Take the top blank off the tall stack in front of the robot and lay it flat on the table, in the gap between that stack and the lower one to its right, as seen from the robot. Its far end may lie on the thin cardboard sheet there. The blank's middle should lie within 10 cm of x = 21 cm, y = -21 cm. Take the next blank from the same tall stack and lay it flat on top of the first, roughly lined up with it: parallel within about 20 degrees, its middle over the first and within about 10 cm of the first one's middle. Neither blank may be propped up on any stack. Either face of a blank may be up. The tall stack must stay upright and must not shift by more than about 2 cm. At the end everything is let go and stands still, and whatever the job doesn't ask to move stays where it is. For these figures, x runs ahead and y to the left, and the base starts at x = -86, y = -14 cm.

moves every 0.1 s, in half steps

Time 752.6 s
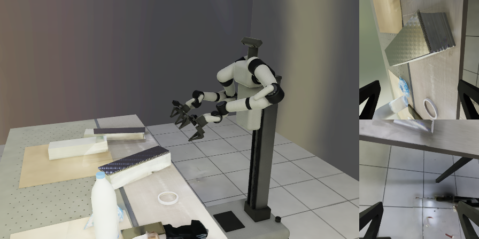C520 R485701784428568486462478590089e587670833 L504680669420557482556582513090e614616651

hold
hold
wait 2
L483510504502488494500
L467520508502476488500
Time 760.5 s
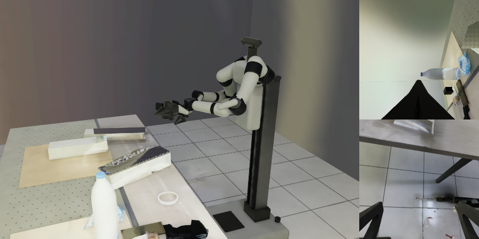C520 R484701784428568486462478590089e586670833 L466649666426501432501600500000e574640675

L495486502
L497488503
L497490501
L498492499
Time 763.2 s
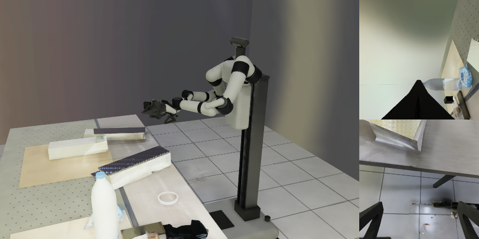C520 R467701786428568486462478590089e569670835 L448649669426501433501600500000e557640678

B516491500
B517491500
B517490500
B517490500
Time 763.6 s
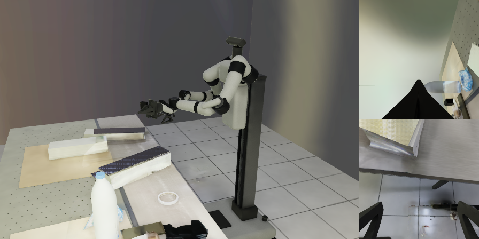C520 R462701787428568486462478590089e564670836 L443649669426501433501600500000e552640678

B512493500
B508495500
hold
hold
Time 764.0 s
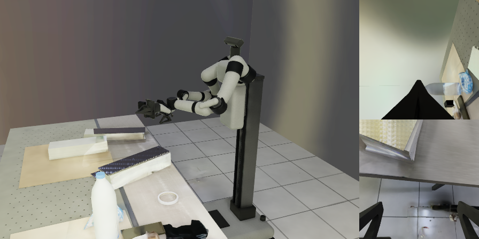C520 R459701787428568486462478590089e562670836 L440649670426501433501600500000e549639679

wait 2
L500520504511500489540
L500540506521500478540
L500550511526498472537
L503546508524498471517
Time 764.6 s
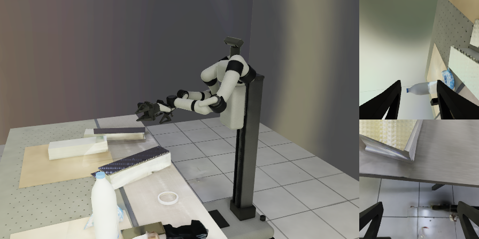C520 R459701787428568486462478590089e561670836 L440657672427520434515598514043e548637678

L503546510524498471505
L503548508524498471500
L503550508524498473500
L503552508524500473500
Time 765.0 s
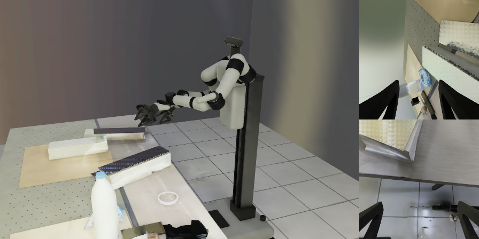C520 R459701787428568486462478590089e561670836 L441666673434545440533589531045e546633679

L503556510526500472500
L502556511526500472500
L501558513526500472500
L502560511526500472500
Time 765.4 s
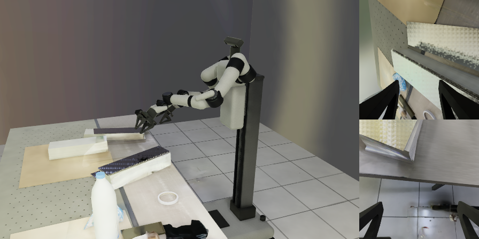C520 R459701787428568486462478590089e561670836 L441679675445567450550574545045e543630680

L501564509522500476500
L502570507519498479500
L505566510516500481500
L507568509514500486500
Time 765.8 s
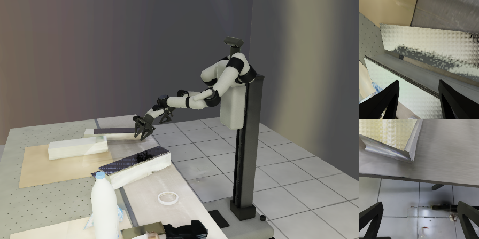C520 R459701787428568486462478590089e561670836 L441690676454579458558562553045e541631683

L507574505509500493500
L508582501507498492500
L507556503502500494500
L503548503
